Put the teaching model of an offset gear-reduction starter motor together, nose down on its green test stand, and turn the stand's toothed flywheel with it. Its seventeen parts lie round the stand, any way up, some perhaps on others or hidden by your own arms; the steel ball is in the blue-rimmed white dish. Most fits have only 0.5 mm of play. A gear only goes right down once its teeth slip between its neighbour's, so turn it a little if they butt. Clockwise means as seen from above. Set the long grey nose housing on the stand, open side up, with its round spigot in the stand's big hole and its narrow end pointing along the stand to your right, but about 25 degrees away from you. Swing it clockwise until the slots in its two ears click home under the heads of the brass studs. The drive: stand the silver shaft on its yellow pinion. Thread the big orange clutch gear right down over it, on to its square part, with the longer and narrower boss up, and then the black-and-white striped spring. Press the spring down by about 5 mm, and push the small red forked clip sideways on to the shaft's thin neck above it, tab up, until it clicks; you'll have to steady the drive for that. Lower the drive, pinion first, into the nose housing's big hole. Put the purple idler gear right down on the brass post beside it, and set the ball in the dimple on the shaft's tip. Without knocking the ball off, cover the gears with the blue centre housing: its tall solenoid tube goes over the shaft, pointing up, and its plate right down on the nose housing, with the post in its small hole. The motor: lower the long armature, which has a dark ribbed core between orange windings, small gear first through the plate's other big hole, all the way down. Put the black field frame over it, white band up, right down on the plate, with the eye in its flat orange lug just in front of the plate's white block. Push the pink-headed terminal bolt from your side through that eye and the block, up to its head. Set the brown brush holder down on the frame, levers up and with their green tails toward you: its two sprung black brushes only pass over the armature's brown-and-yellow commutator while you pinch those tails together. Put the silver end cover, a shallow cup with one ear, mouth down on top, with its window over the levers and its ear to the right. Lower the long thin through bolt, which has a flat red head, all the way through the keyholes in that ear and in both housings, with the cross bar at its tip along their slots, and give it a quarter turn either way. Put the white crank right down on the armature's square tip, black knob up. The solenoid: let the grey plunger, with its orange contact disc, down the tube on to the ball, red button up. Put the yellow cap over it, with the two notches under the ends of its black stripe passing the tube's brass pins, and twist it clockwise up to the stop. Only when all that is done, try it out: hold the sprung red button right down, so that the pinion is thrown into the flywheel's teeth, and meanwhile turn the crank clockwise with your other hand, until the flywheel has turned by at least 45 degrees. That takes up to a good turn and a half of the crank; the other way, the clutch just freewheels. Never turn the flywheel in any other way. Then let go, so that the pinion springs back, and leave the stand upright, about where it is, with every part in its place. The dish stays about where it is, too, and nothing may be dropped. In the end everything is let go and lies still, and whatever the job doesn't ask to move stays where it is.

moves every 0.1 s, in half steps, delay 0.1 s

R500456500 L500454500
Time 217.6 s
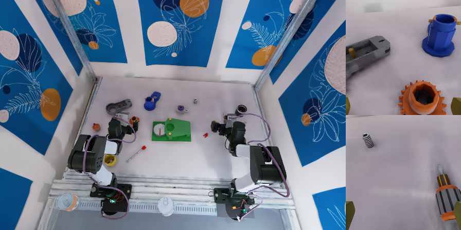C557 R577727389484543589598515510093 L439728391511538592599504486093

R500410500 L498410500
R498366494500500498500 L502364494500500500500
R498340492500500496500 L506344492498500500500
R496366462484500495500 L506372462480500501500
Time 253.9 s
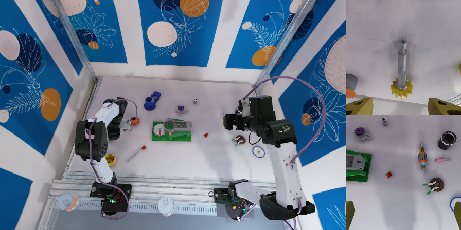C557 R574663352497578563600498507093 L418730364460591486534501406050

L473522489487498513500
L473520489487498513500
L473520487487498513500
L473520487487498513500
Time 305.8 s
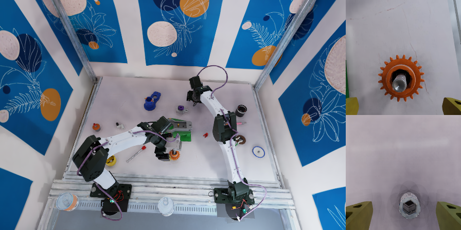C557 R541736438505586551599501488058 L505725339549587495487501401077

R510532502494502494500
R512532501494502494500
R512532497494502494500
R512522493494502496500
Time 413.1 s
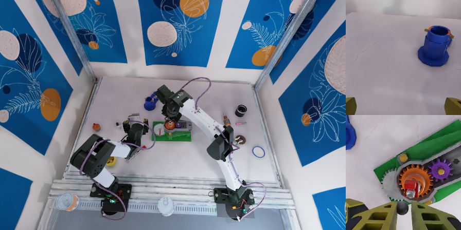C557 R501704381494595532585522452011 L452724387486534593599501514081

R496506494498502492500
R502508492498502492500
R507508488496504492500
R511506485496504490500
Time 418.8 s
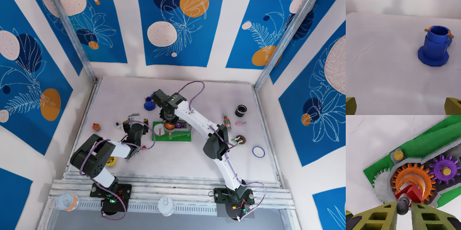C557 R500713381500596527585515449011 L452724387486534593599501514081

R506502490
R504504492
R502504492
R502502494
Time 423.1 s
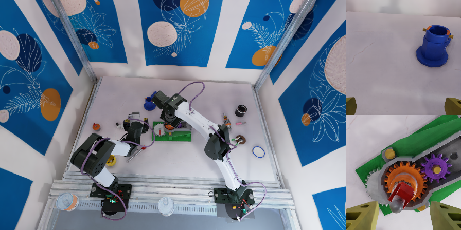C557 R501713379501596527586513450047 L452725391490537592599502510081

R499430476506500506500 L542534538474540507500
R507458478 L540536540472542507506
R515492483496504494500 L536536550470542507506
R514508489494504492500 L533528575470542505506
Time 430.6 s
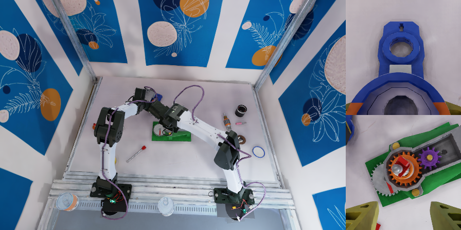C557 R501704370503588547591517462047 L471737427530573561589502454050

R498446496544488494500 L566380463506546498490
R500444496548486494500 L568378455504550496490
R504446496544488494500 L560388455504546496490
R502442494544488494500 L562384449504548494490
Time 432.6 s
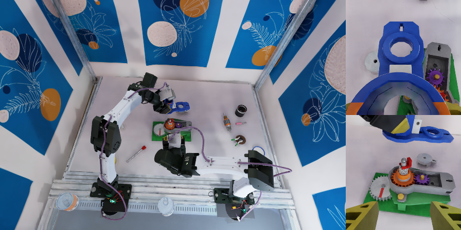C557 R504699348490533594599495512047 L502698393568571516519503402050

R500448502518504509500 L517466425497528484490
R502452504514504509500 L513470429497526484490
R504458502510504510500 L515464435499524484490
R504462502510504508500 L515458441499522484490
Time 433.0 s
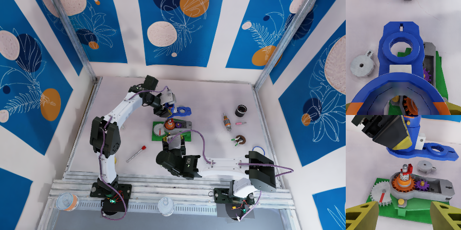C557 R503697348490529595599495512047 L503701389569571510513501401050

R506464502510506508500 L515456443501520482490
R504468502508504508500 L513458443501520482490
R502480500504504506500 L514458445501520482490
R500488500 L514452455501518482490
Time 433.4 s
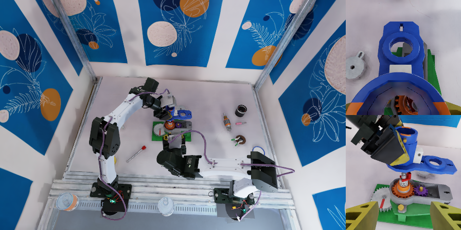C557 R504694348491525596599497511047 L503702385570571506508500400050

R498496500 L514448461503514482490
L512448463501512484490
L510450465501512484490
L510450465501512484490
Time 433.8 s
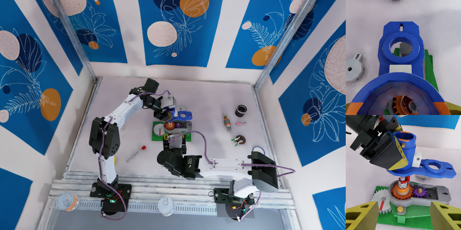C557 R504693348491525597599498510047 L504702384571571505507500400050

L510448465501512484490
L509454468501510486490
L507468474498508490490
R500506500 L505490480496506494490
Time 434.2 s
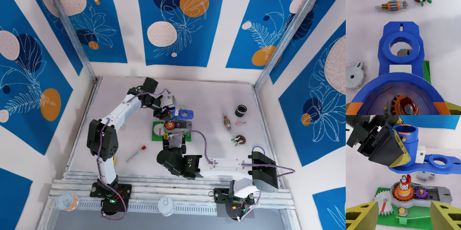C557 R504692348491524597600499510047 L505696382575566505504504400050

R500506500 L502508490492504498490
R500504500 L500512494494502500490
R500504500 L498510498
R498504500 L498512502
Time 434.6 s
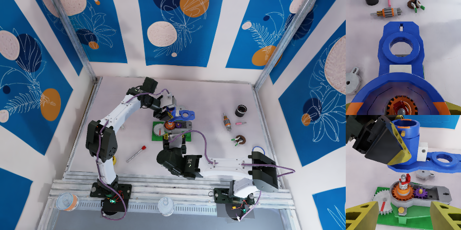C557 R504692348491525597600499509047 L505694380577564502501502400050

L498510504
L498510504
L498508504
L498508504
L498508504
L498508504
L498508504
L500508504
L500508504
L500506502
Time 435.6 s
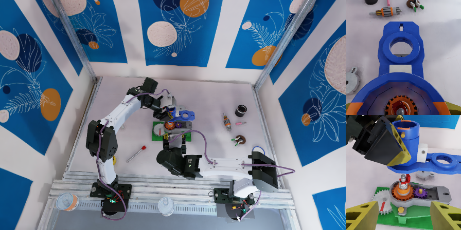C557 R504692348491525597600498509047 L505695380576565501501501400050

hold
hold
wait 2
L496514504500498502490
L494526506
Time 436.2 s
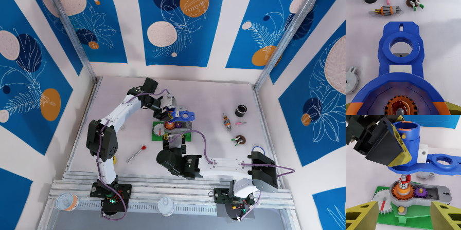C557 R504692348491525596600498510047 L505696379576565501501500400050

L494530508502496502490
L498526510
L501518514508496498490
L501512516508496498490
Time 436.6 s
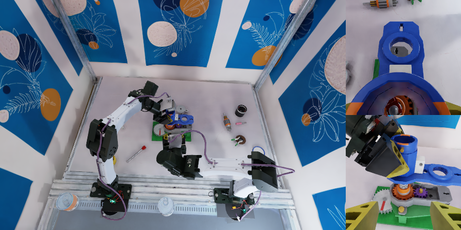C557 R504692348491525596600498510047 L505702378575566499501497400050

L501504518510496498490
L501502518510498498490
L501504516508498498490
L501508514506496498490
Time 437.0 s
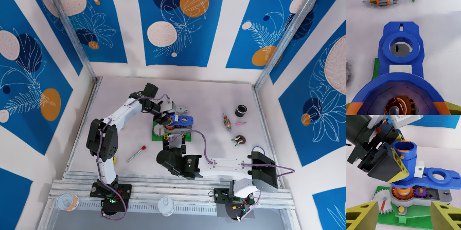C557 R504692348491525596600498510047 L505704378575566499501498400050

L499508512506496500490
L499502512506496500490
L501494514506496498490
L501494514506496498490
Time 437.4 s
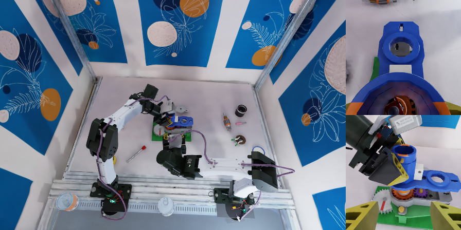C557 R504692348491525596600498510047 L505706378575566499501498400050

L499494514506496500490
L499494512
L498494510
L498494508
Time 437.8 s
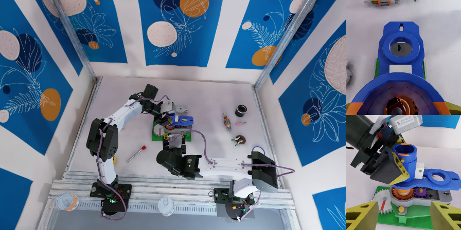C557 R504692348491525596600498510047 L505706379576565501501500400050

L498494506
L498494504
L498494502
L500494502
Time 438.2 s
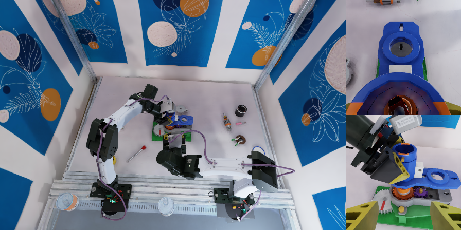C557 R504692348491525596600498510047 L505706380575566502502500400050

L500494500
L500494500
L500494500
L502494500
L500494500
L502494500
L502494500
L500494500
L500494500
L500494500
L502494500
L500494500
L500494500
L500496500
L500506500
L500516502
L500526500
L500534498500502498490
L500542492
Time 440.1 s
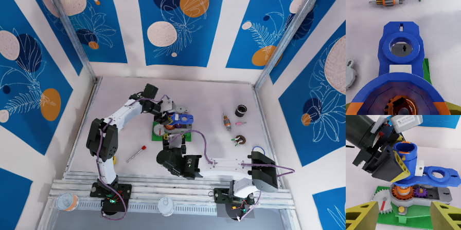C557 R504692348491525596600498510047 L505706381576565504502503400050

L498536492
L500536492
L500536492
L500542490494502500490
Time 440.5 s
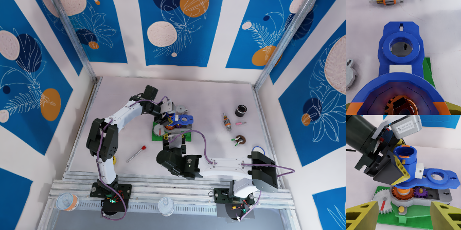C557 R504692348491525596600498510047 L505708381576564504502504400050

L499544488492502502490
L500538490492502502490
L500536490492502502490
L499536488492502502490
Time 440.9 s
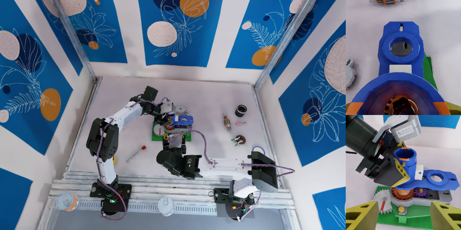C557 R504692348491525596600498510047 L505709381576564505502504400050

L499536488492502502490
L499536488492502502490
L499536488492502502490
L499532488492502502490
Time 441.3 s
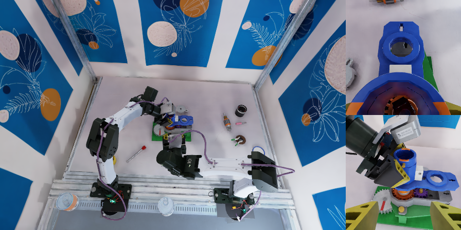C557 R504692348491525596600498510047 L505710381576564504502504400050

L502524492494502500490
L502516496
L502512498
L502508498
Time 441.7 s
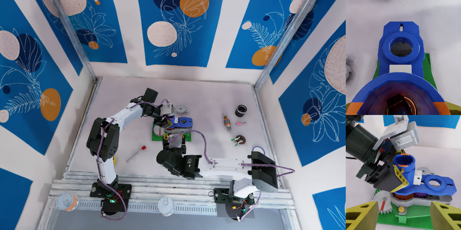C557 R504692348491525596600498510047 L505713380576565503502502400050

L502502496
L502498496
L502498498
hold
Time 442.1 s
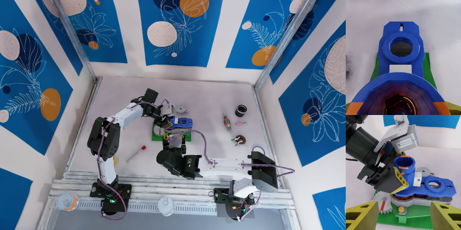C557 R504692348491525596600498510047 L505714380576565502502501400050

hold
hold
L500506500
L500512500
L500512500
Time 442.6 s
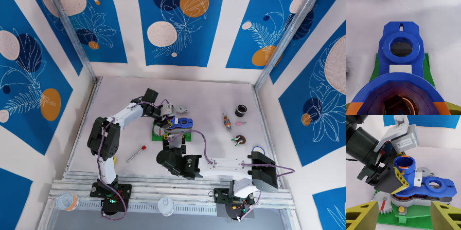C557 R504692348491525596600498510047 L505714380576565502502501400050

L500514500
L500516502
L498514502
L498510502
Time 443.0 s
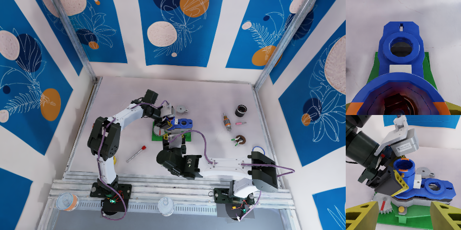C557 R504692348491525596600498510047 L505716380576565502502501400050

L500506500
hold
hold
L498504500
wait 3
L498506500
L496514500498500502490
L498512500
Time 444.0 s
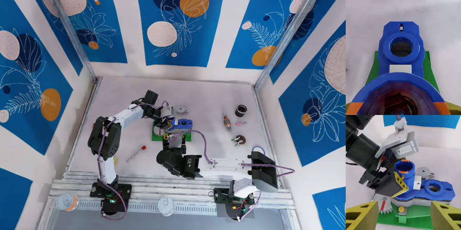C557 R504692348491525596600498510047 L505717380576565502502501400050

L496514502
L494514502500498502490
L494514502
L494510502
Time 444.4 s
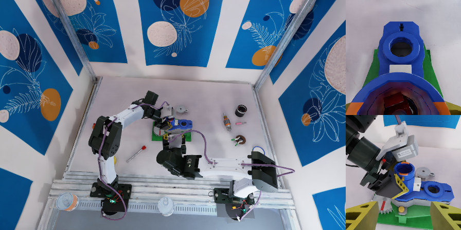C557 R504692348491525596600498510047 L505719380576565502502501400050

L494506502
L494504500
L494504500
L494504500
L494504500
L494504500
L496504500
L496504500
L496502500
L496504500
L496502500
L496504500
L496502500
L496504500
L496502500
L496502500
L496502500
L496502500
L496502500
L496502500
L496502500
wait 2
L498500500
L500500500
L500500500500500500539
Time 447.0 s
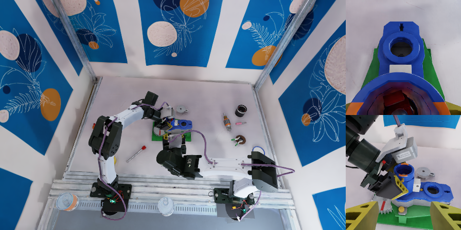C557 R504692348491525596600498510047 L505719380576565502502501400050

L500500500500500500539
L502498498500500498527
L510492496
L514490495502504494500
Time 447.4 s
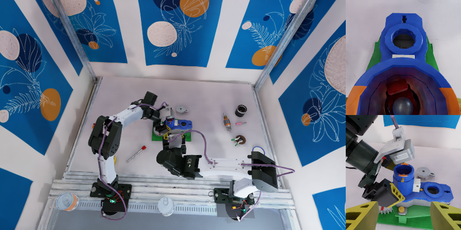C557 R504692348491525596600498510047 L503721380574567503504499400088

L514488497502504494500
L514486499502504494500
L512486499502504494500
L510486502502502494500
L510488502502502494500
L508488502504502496500
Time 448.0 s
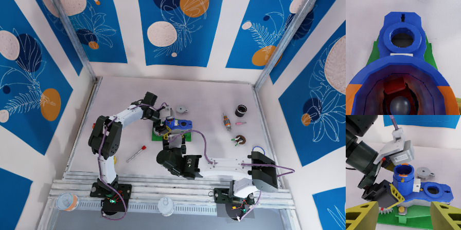C557 R504692348491525596600498510047 L503721380575566502504499400088

L508490502
L506492502
L506492502
L504494502
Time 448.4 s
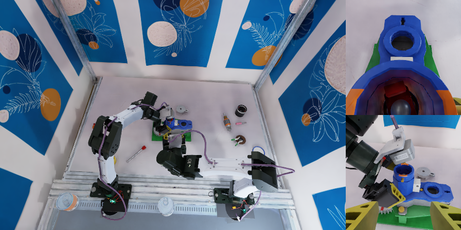C557 R504692348491525596600498510047 L503721380576565502503500400088

L502494502
L502494502
L500494502
L500494502
L500494502
L500496502
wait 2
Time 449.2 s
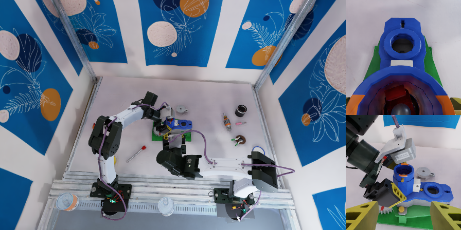C557 R504692348491525596600498510047 L504720380576565502503500400088

hold
R525514513488498497500 L488492495498502500500
R549526526474496493500 L478486491496504500500
R555532528470494491500 L473484487496504500500
R573536529461492490506 L457470490498502500500
R577548523453488486506 L438458499
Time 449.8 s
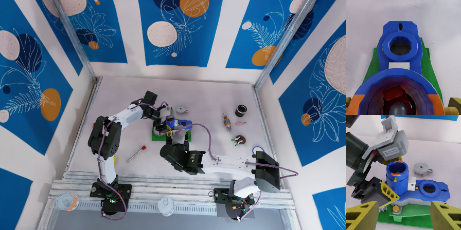C557 R508694353490533594599499510048 L503718380576565501502500400088

R565550513459488484500 L444464501498498502500
R569552511459488484506 L462478498
R573552513457486484506 L479498485494502502500
R577546517459488486500 L487510485494504502500
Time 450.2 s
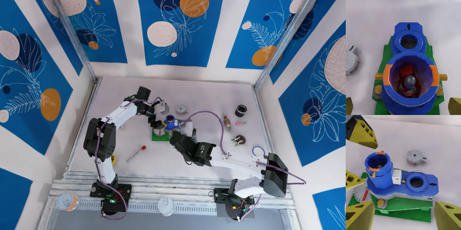C557 R518698359490551585599500512058 L497712382577564505504502400088

R583542516459488486500 L489510486494504502500
R577542513457484488500 L489510486494502502500
R573540511459484490500 L489508488494502502500
R571532513460486492500 L491508488
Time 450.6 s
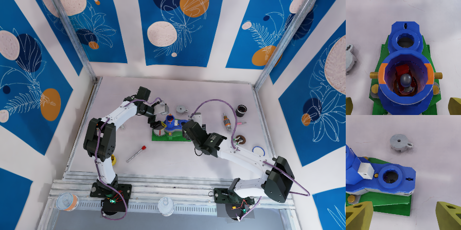C557 R533704366493566575599498511058 L497712381576565503503501400088

R565524513462484494500 L494506492
R561516515464484496500 L494506496
R561526517464486496500 L496504498
R561538515460484494500 L496504500
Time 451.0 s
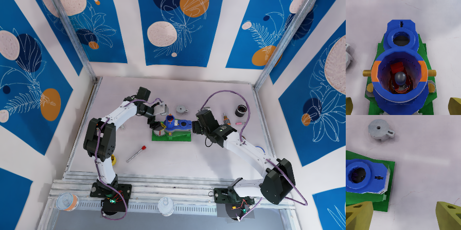C557 R544705372494576564599498511058 L496712380576565502502500400088

R563542515458486494500 L498504500
R563540515460486494507 L498504498
R563538513460486496507 L498504498
R563540511460486496500 L500504498
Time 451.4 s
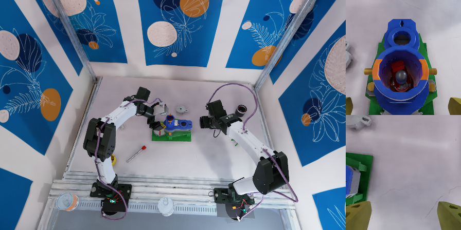C557 R556711379497586550599497511064 L496712380576565502502500400088

R565542511458488498500 L500504498
R565542511458488498500
R562542509458488498500
R564544505456490498506
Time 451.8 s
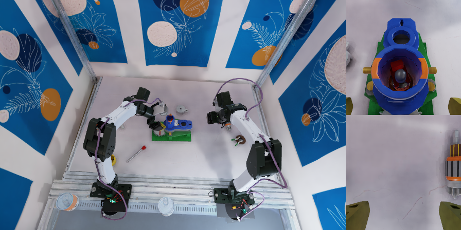C557 R569717386500593536599496511064 L496713380576565501502500400088

R564544501454490500506
R564544499454492500500
R560542499458492502500
R550538496462494502500
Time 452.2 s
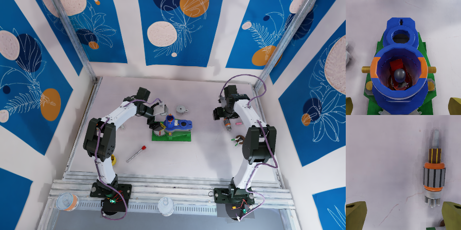C557 R579722393502597523599495512070 L496713380576565501502500400088

R540532492466494504500
R521520483474494505500
R517518479476494505500
R515516479476496505500
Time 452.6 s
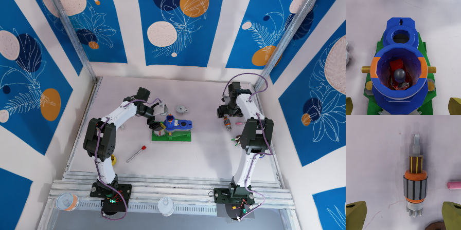C557 R586726397504599514599494512070 L496713380576565501502500400088

R517518485478498505500
R517520481478498505500
R515518475478498505500
R513516477478498505500
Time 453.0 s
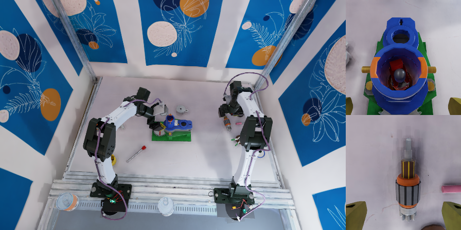C557 R589728399504599511599495512070 L496713380576565501502500400088

R513516479478498505500
R513516477478498505500
R511516473478498505500
R507512470480498505500
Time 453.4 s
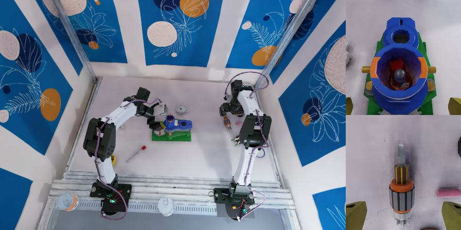C557 R591729401504600509599495512070 L496713380576565501502500400088

R503510468482498505500
R500510466484498505500
R501510468484498505500
R501510468484498505500
